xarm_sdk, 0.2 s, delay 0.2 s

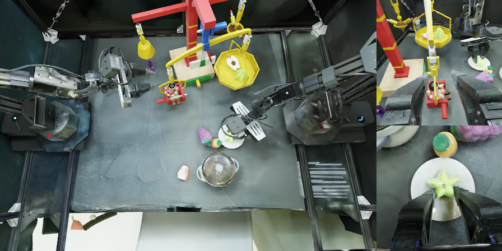R -48 -172 21, -25 43 -87, 86 50 0, 26. L 82 101 219, 24 -94 -25, -97 -25 0, 32. Camera -257 -3 828, 29 0 -96, -2 -100 0
right.set_servo_cartesian([-48.3, -172.1, 21.3, 179.9, -30.0, 120.2])
right.set_gripper_position(351)
left.set_servo_cartesian([81.9, 100.6, 218.6, -178.9, -75.5, -76.8])
left.set_gripper_position(433)

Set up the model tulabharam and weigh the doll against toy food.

right.set_servo_cartesian([-51.4, -170.0, 64.1, 181.7, -30.6, 119.5])
right.set_gripper_position(0)
left.set_servo_cartesian([82.0, 100.7, 218.5, -179.2, -75.6, -76.5])
left.set_gripper_position(429)
